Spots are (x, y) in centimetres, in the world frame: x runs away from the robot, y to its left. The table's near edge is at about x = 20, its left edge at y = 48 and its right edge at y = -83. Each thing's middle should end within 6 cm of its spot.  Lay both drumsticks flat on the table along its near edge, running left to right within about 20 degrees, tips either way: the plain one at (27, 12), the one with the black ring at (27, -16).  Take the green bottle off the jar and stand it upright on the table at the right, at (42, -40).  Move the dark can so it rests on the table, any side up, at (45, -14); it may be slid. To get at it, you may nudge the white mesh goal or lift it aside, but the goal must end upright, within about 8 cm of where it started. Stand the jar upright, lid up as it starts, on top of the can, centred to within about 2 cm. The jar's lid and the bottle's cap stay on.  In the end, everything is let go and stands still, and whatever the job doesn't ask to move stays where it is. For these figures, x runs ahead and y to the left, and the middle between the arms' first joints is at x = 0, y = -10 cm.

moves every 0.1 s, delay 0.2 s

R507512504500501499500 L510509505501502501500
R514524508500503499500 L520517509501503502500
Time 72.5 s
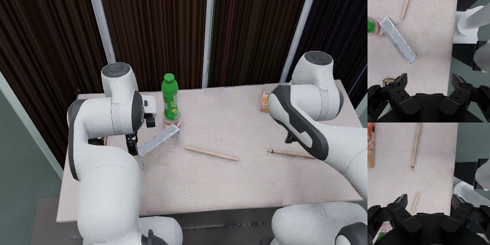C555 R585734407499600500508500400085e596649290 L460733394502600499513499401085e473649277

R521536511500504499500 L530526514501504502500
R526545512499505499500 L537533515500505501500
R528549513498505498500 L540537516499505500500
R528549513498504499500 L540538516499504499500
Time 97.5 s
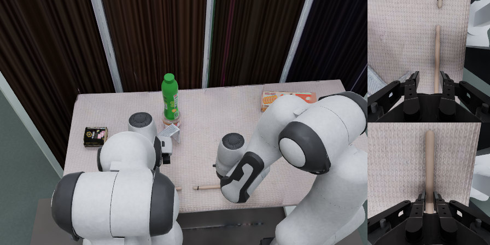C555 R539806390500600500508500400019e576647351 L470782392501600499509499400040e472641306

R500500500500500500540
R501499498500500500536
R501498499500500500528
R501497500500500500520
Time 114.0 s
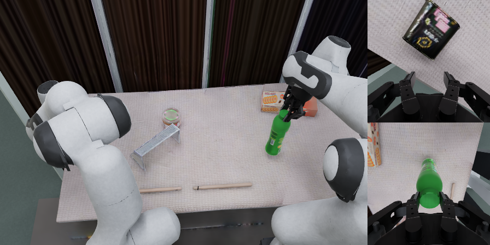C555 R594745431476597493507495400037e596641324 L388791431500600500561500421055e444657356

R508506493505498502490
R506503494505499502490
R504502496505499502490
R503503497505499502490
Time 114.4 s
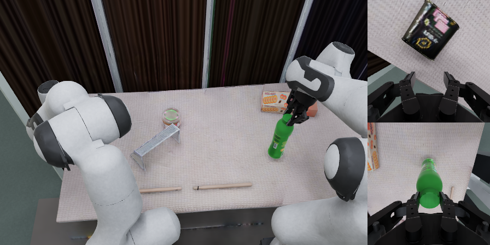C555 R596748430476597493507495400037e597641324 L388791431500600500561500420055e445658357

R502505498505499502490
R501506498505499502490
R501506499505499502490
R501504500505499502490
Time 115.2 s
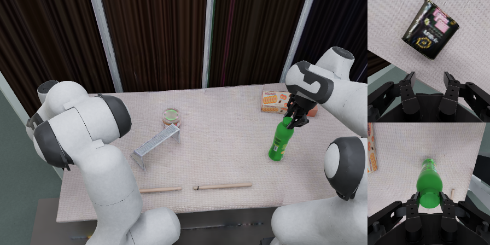C555 R597751429476597494507496400037e597641324 L388791431500600500561500420055e444658357

R500500500504499502529 L505518504501501500500
R500500500504499502529 L505526505
R499500498503499503523 L504530507
R500489496502500502514 L502531507
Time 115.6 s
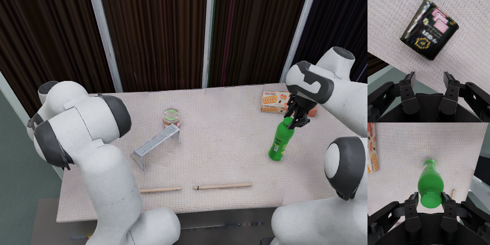C555 R598751430476597497508498400056e597641324 L390795431501600499560498420055e444659359

R502478496501500502506 L500530507
R504467497 L506521512
R506460496 L513513517
R506454497 L519505522
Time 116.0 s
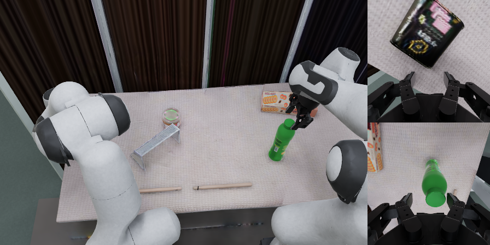C555 R598747430474597500508502400066e597641321 L390802431501600498560498420055e443662362

R506452498497499499500 L524501525
R506450498496500498500 L529500529
R506450497496500497500 L534500531
R506465497495501497500 L537501532
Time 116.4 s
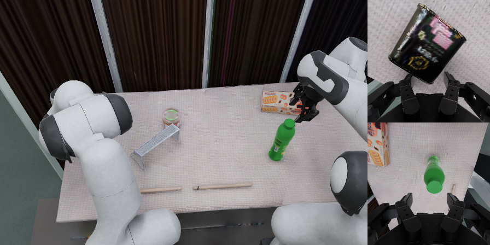C555 R598734430472596501510504401066e598641315 L396803436501600499558498419055e444664364

R506479497495502497500 L540502533
R506492497495502497500 L541502533
R506499497494502497500 L541502533
R506501497494502497500 L541502532
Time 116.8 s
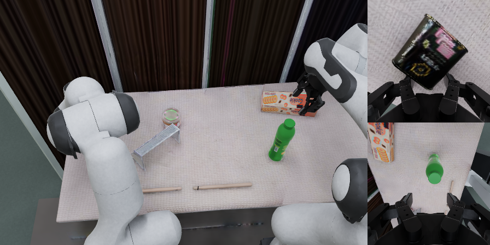C555 R598725430471596502511505401066e598642312 L407803445500600500558500419055e449664367

R506501497494502496500 L540502532
R506500499496502497500 L540501531
R504500502497502498500 L539501531
R502500503 L539501531
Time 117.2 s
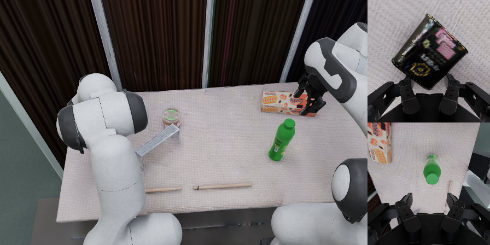C555 R600725429473596499509501400066e598642313 L419803454500600501559500419055e453666370

R500501502 L539501532
L539502532
L539502532
L539502532
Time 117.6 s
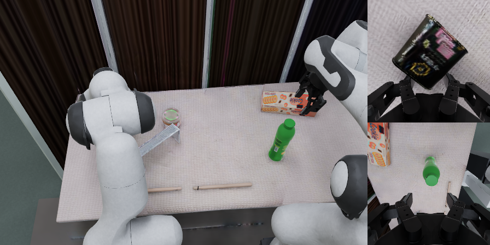C555 R600725430474597497508499400066e598641314 L431803462501600501559500419055e458669374

L538502532
L538502533
L537501533
L537502533
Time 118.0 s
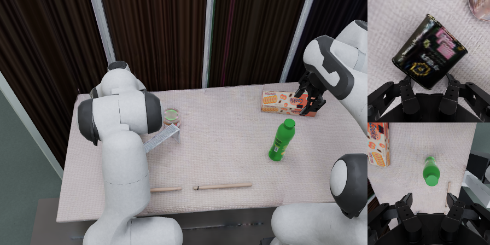C555 R600726430474597497508499400066e598641315 L444803472501600500559500419055e463672377

L537502534
L534502535500505501500
L530502536500511501500
L524502535500517502500
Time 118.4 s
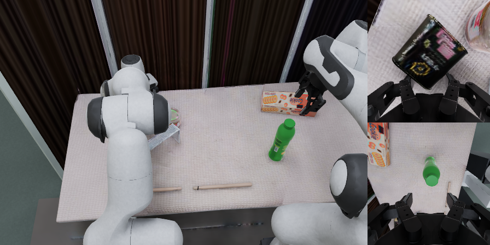C555 R600726430474597497508499400066e598641315 L454803479501600500557499418055e466676380

L520502533500522502500
L518502531501526501500
L519502530501527501500
L520502528501528501500
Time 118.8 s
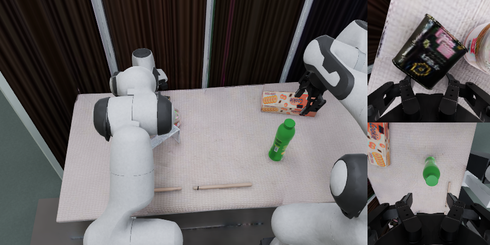C555 R600725430474597497508500400066e598641315 L463803488500600499537499407055e468683384

L522502526501528500500
L523501525501528500500
L524501523501528500500
L525501521501528500500
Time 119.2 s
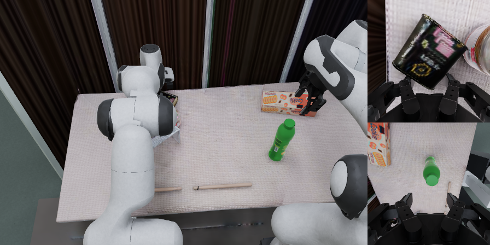C555 R600725430474597498508500400066e598641314 L469803493500600499513499401055e469687387

L525500519501528500500
L526500516501528500500
L527500514501528500500
L528500511501528501500
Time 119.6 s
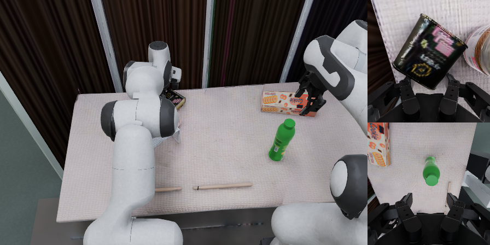C555 R600725429474597497508499400066e598641314 L478803498501600499481500402055e470692389

L529500509501528501500
L530500506501528501500
L530500504501528501500
L529499501500528501500
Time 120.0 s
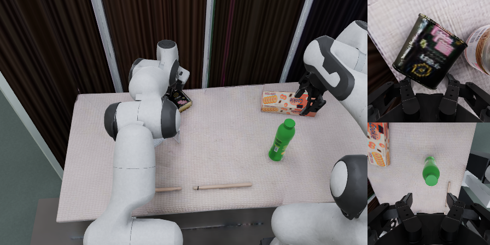C555 R600725429474597497508499400066e598641314 L487804499500600500454500411055e472694390

L529499499500528501500
L528499497501528501500
L528498495501528500500
L527498491501528500500
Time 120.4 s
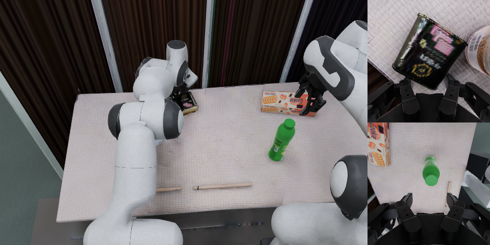C555 R600725429474597497508499400066e598641314 L496804498500600499431499427055e474695390

L526498488501528500500
L524498484501528501500
L524498480501528501500
L522497470501522501500
